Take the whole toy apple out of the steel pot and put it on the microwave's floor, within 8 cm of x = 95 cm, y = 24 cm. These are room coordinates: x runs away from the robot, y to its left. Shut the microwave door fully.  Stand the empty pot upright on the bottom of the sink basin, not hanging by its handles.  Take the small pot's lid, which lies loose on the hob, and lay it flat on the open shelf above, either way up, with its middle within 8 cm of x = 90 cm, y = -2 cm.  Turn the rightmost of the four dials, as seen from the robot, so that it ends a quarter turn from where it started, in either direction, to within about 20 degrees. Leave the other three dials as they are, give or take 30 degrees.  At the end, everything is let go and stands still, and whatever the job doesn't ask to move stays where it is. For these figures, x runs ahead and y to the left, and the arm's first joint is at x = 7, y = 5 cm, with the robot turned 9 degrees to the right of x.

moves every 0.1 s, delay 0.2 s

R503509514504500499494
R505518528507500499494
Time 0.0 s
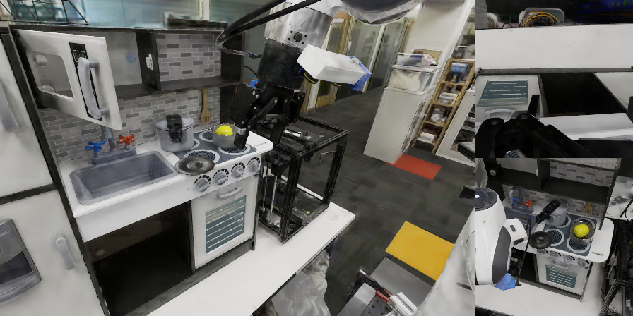C529 R510549350478598499425482437088e631498295

R507529543510500499488
R508532548512500498492
R509533551514500498486
R508533551514499498492
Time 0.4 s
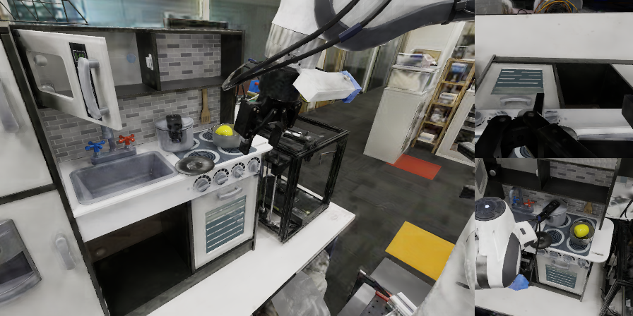C529 R513558363480598510424491435076e630498295

R509534551513499498485
R509534552513500498492
R509533552514500499485
R509533551514500499492
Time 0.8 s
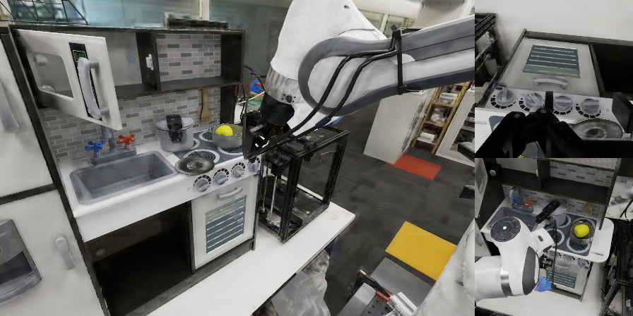C529 R517572385483594529425507434059e625497296

R509533551514500498485
R508532552513500498492
R507531549513500498486
R507529547513500498493
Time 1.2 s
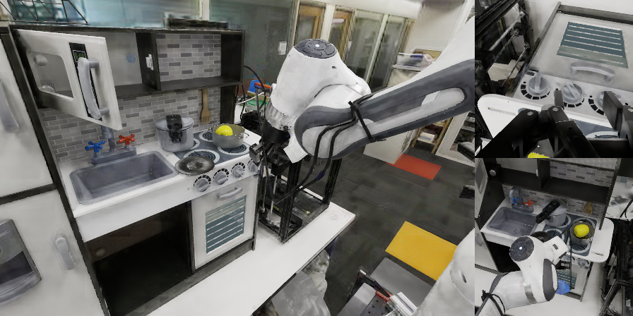C529 R522587410486586549426523437039e614495303

R504522535510500499491
R502516526507500500500
R500505512504500500500
R499501503
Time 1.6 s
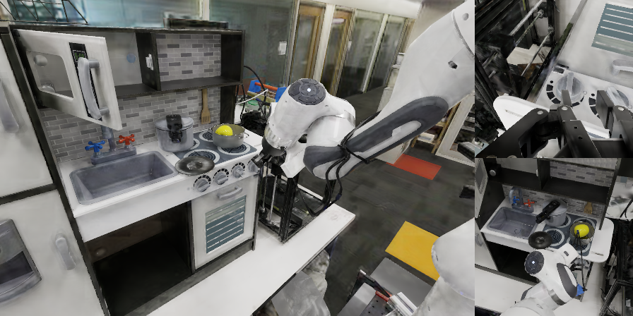C529 R525597425488579560427534441028e605494313

R499498499
hold
hold
hold
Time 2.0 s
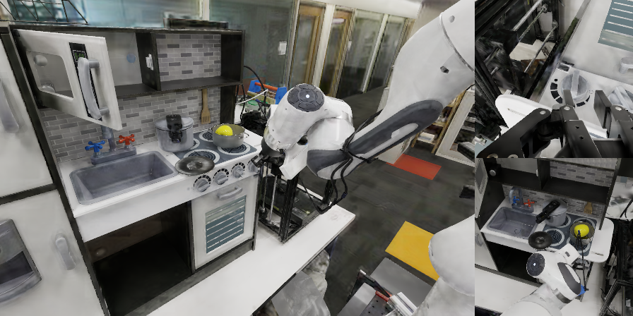C529 R525598426487578561426534441028e603494315

hold
R499511508497500502500
R497523516495500505500
R495528521495500506500
R495524521497500505500
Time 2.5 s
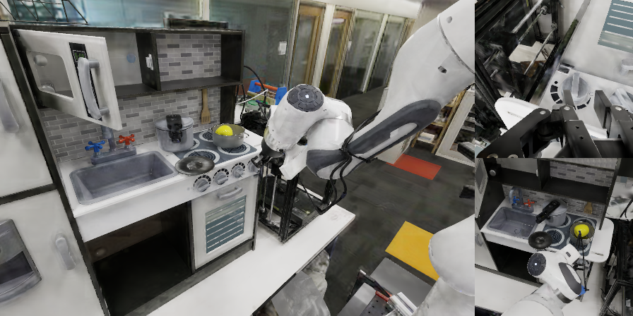C529 R525600427487579560426532441028e603494318

R495515513499500503500
R495512509
R497510508
R497509508
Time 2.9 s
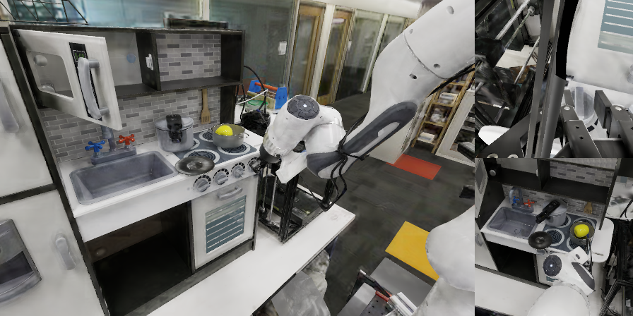C529 R523610434482581556424525440028e602496333

R498506506500500500472
R499502503500500500472
R500500501500500500476
R500500500500500500486
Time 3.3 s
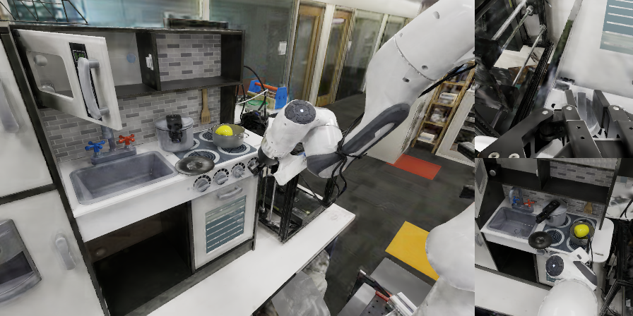C529 R522612436482581556424524440014e601497338

R500500500500500501490
R500501500500500501490
R500500500506499494490
R501500501512499487490
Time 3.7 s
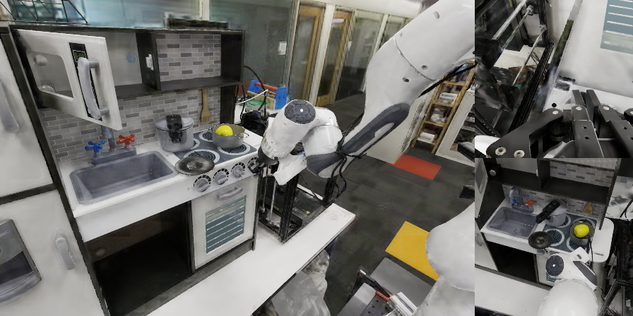C529 R522612436482581556424524440010e601497338

R501499501518500483490
R501499501519499482490
R500499500520498482490
R500499500520498481490
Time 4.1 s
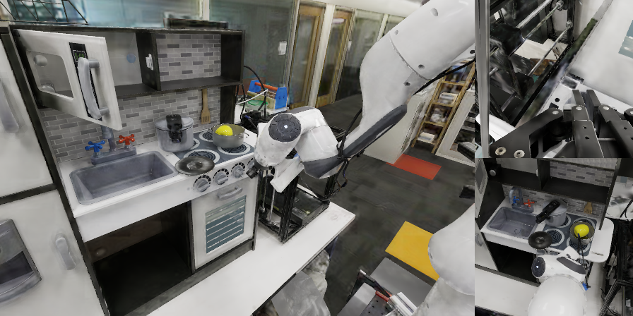C529 R523612437496571570433550445010e599497338

R500499500519498481491
R500499500519498481491
R499499499519497481490
R499499499519497481491
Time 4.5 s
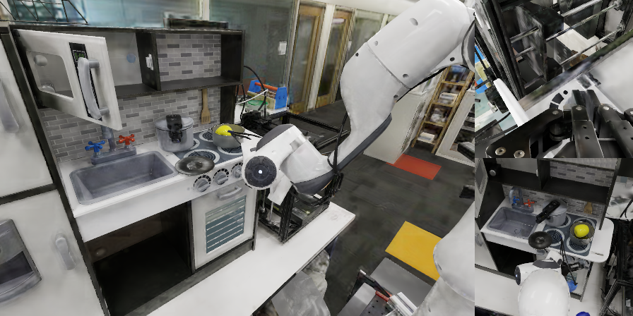C529 R523611437511547588455581462010e593500341

R499499499518496481491
R498499498518496480491
R498500498517496480491
R498500498517496480491
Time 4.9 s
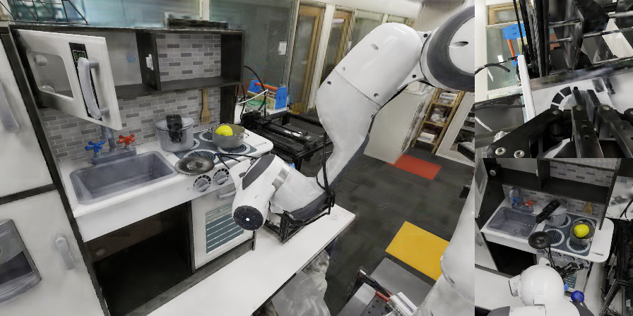C529 R524610438516517597484598485009e584506349

R498500498514496483491
R498501498512497487491
R498502498505498494514
R498502498501499499514
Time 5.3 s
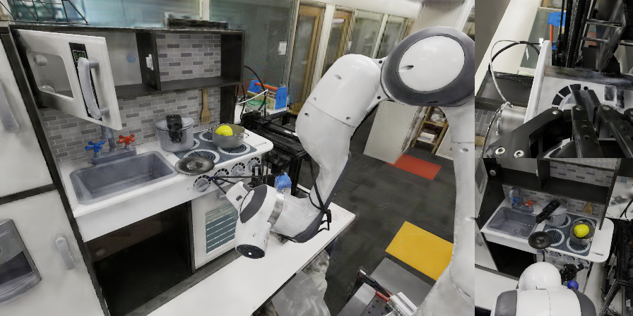C529 R524610438512490599512599508009e576513355

R498503498499499500514
R500500499500500500505
hold
hold
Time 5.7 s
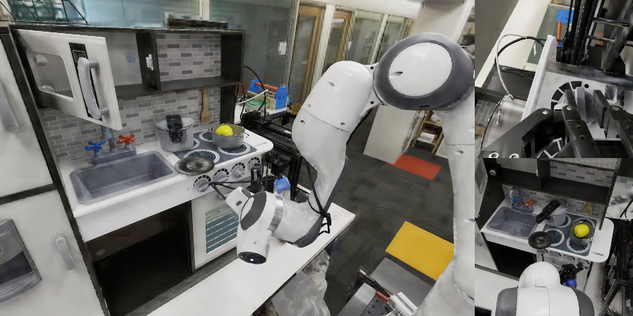C529 R523610437511487599516598511024e574515356

hold
R504497483
R508494467
R491485453498494501500
R472480453495489503500
R461478457493487503500
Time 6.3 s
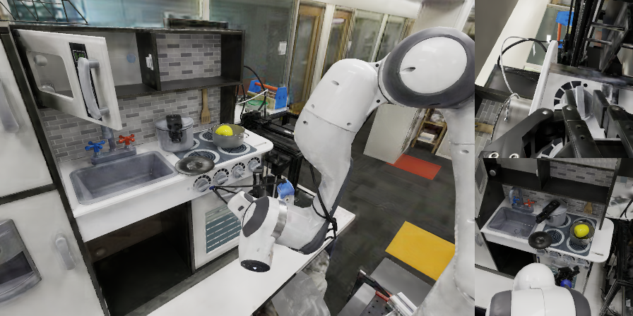C529 R523609428509488599515598511024e575512351

R459478458493486503500
R458480457493486503500
R458479458493487503500
R459480459493487503500
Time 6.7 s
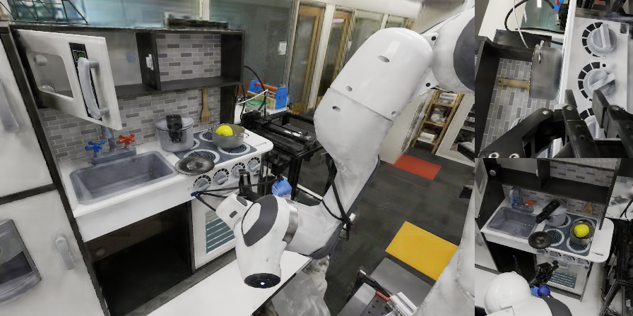C529 R503599407486499599507600502024e582502335

R460481461494487503500
R470485471495490502500
R479490480496493501500
R491496492498497500500
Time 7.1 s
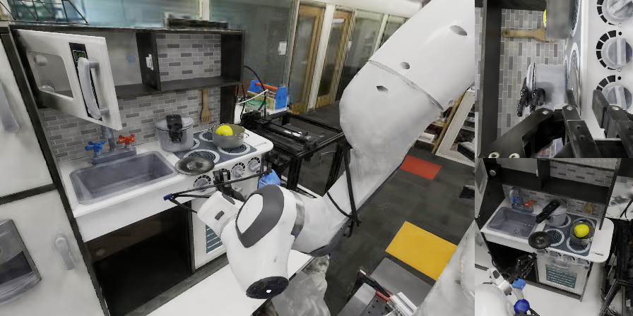C529 R488591391470506595503600495024e588498325

R497499498
hold
hold
hold
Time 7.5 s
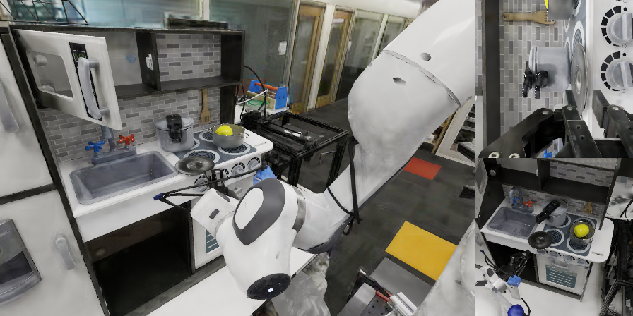C529 R484589388465508593503600492024e589497323

hold
R497506512505500502500
R493511523510500503500
R491514525508500503500
R490507519503499502500
